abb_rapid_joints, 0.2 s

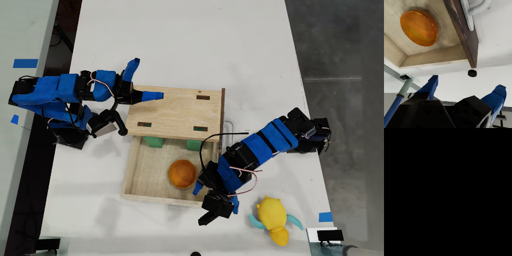R joints -32 32 -49 75 121, -192 -51 115, -31 44 -85, -48 -84 -26, 81. L joints -16 -49 48 10 6, 11 56 210, 4 -99 -15, -6 14 -99, 99. Camera -252 -31 635, 39 2 -92, 4 -100 -1
T_ROB_R: MoveAbsJ [-31.8,31.6,-49.1,75.2,121.2], vmax, fine, tool0;
T_ROB_R: g_MoveTo 80.5;
T_ROB_L: MoveAbsJ [-16.0,-49.2,47.5,10.3,6.0], vmax, fine, tool0;
T_ROB_L: g_MoveTo 99.4;

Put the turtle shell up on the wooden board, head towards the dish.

T_ROB_R: MoveAbsJ [-37.4,30.1,-47.2,77.1,123.4], vmax, fine, tool0;
T_ROB_R: g_MoveTo 72.9;
T_ROB_L: g_MoveTo 99.6;
